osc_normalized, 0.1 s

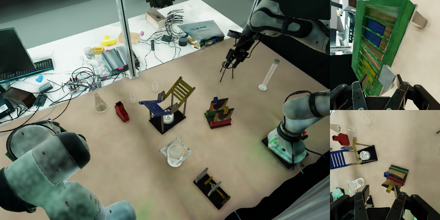R 406 -372 377, -1 42 -91, -5 -91 -42, 61. L 518 687 125, 45 55 -70, -43 -56 -71, 70. Camera -189 381 1154, 52 -29 -80, -49 -87 0

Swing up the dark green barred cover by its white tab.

[0.000, 0.000, 0.000, 0.000, 0.000, 0.000, -0.40, 0.002, 0.005, 0.022, 0.000, 0.000, 0.000, -0.58]
